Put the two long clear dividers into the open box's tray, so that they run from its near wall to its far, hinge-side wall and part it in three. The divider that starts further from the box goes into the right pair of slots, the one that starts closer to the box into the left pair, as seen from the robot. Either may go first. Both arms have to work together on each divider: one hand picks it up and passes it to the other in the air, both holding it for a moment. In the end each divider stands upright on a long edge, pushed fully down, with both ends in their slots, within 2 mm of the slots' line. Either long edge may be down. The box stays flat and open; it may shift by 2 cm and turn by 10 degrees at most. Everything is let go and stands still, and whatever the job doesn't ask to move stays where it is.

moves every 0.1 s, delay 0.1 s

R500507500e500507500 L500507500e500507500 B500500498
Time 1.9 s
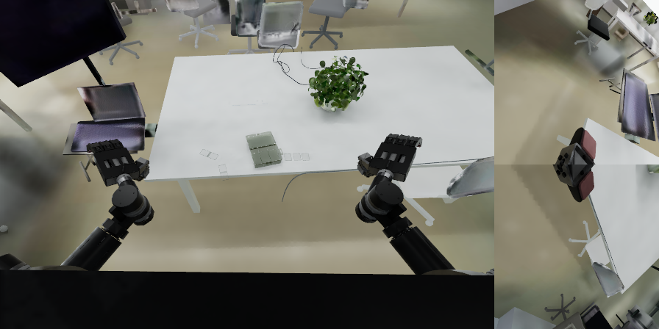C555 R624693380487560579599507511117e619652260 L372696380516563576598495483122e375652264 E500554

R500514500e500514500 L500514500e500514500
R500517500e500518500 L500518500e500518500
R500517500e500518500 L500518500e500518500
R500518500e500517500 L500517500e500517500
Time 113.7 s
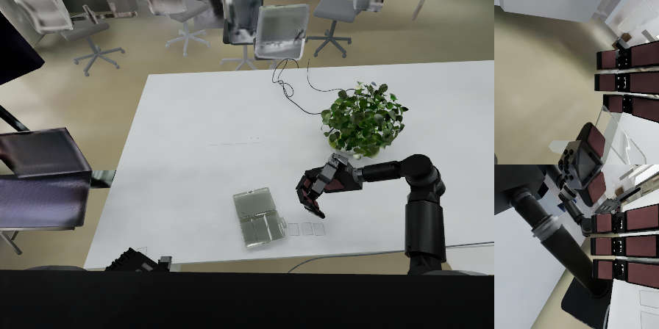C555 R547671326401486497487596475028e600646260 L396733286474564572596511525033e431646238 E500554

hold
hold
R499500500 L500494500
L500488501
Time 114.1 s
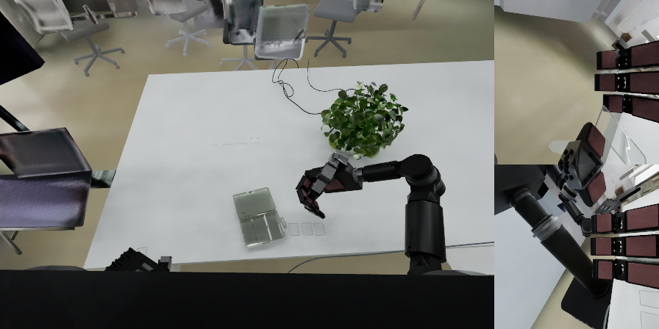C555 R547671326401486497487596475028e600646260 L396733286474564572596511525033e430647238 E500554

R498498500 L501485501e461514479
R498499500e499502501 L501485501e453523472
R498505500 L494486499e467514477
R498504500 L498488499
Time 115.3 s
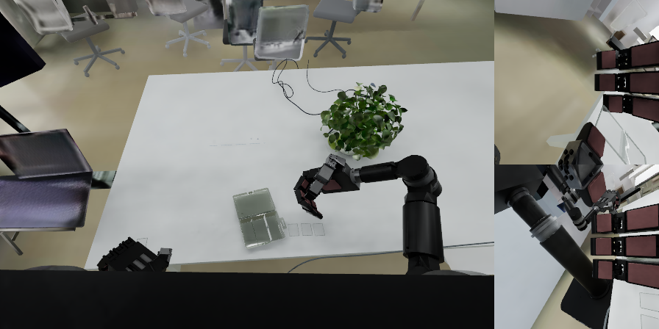C555 R547672330401486497487596475028e601646263 L401718295479564574598511519033e414653229 E500554

L504495504
R499501500 L505495505500502500500
R498501500 L507494507500504500500
R498501500 L507493508500504500500
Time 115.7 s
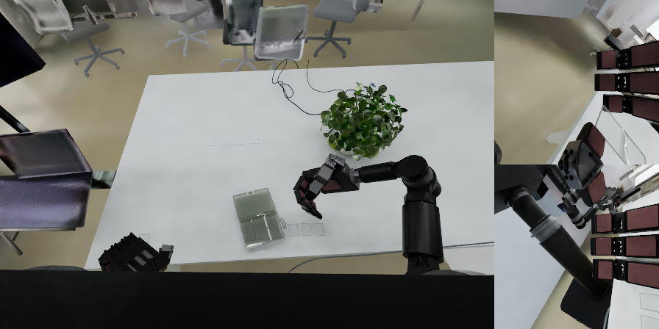C555 R547672330401486497487596475028e601646263 L403715298482564575598510515033e412653228 E500554

L506493507500503500500
R499501500 L507493508500503500500
R498501500 L507493508499504500500
R498500500 L507493508500504499500e499499494
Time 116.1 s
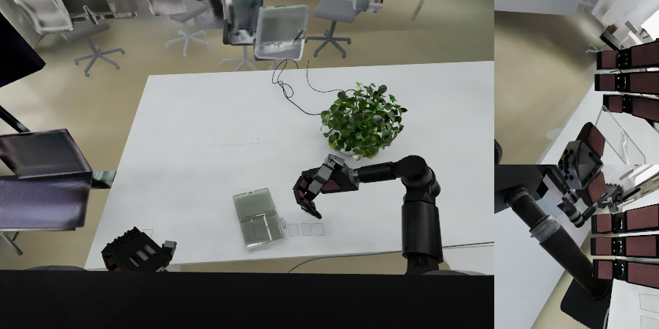C555 R546672330401486497487596475028e600646263 L406711302485564576599511510033e411653228 E500554

L507494507500503499500e501499494
R499501500 L507494506499503500500
R498501500 L507493508500504500500
R498500500 L507493508500504500500
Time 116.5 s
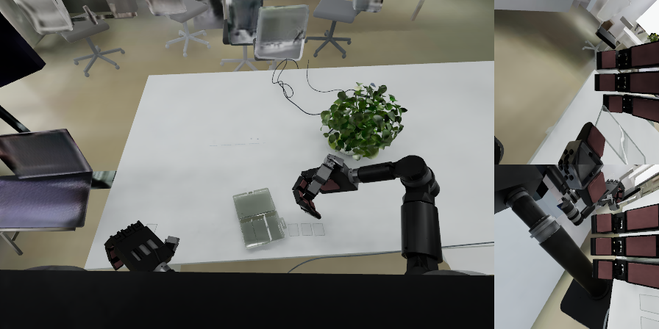C555 R546672330401486497487596475028e600646263 L408708305489564576599511505033e410653226 E500554

R498500500 L507493507500504500500
L507493507500504499500
R499501500 L507494508500503499500
R498501501 L508494508500503500500
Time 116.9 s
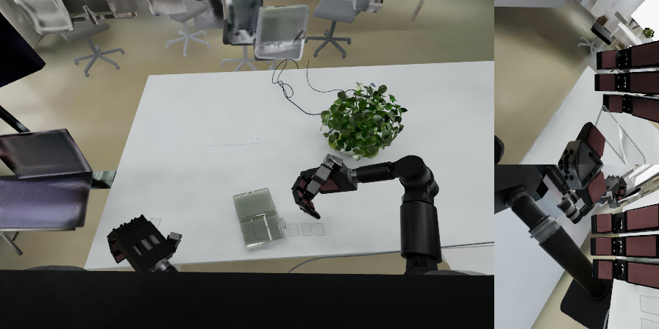C555 R545672330401486497487596475028e600646263 L411704309494564577599510500033e408654226 E500554

L508493507499504500500
R499500500 L508494507500504499500
R498500500 L509494507500504499500e501499495
R498501500 L509494506500505500500e501499494
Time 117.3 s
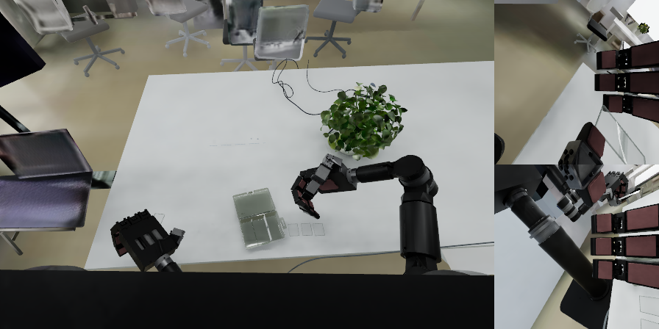C555 R545672330401486497487596475028e599645263 L414700313498564577599510494033e408654226 E500554

R498501500 L509495505500505500500
L509494507500505500500
R498500500 L510494507500505499500
L508496505500504499500
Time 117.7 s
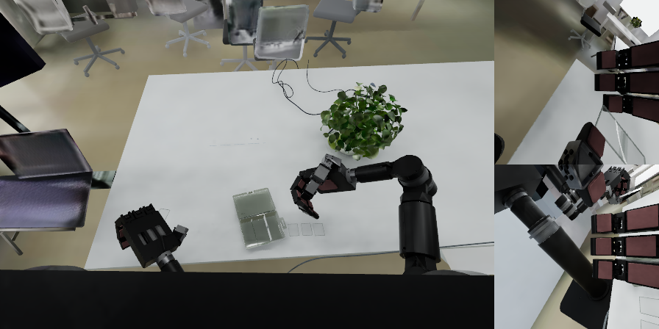C555 R544672330401486497487596475028e599645263 L418697316503563577599510487033e407654225 E500554

R498501500 L509496504500504499500
R498501500 L512496505500505499500
L512496505500506499500
R498500500 L512496504500506499500e499499492
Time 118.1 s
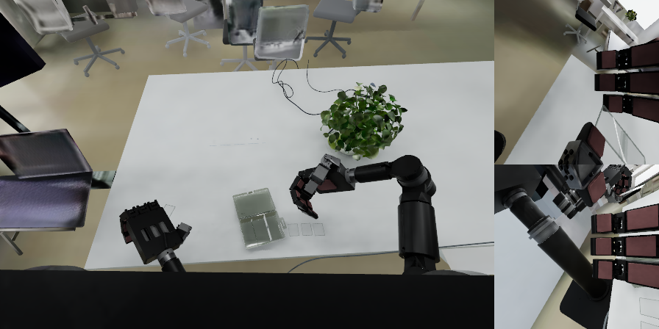C555 R543672330401486497487596475028e599645263 L422694319509563577598509481033e406654224 E500554

R497500500 L512496504500506499500e500499492
L511497503500505500500
R499501500 L511497503501505499500
R498501500 L513497503500507499500
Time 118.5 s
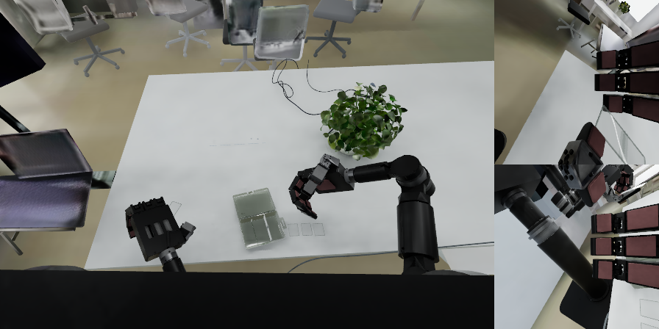C555 R543672330401486497487596475028e598645262 L426692321516562577596509473033e405654222 E500554

R498500500 L513498503500507499500
R498500500 L513498503501507498500
R498501500 L514498503501507499500e499499492
L510499501500504500500e503498491
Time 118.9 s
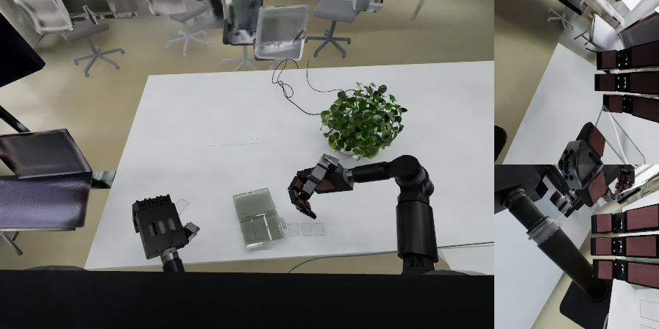C555 R542672330401486497487596475028e598645262 L432690323525560576593508463033e402654222 E500554

R498500500 L510500499499504499500
R498500500 L514499501500507498500
R498501500 L514499501501507499500
R498501500 L514499501501507499500
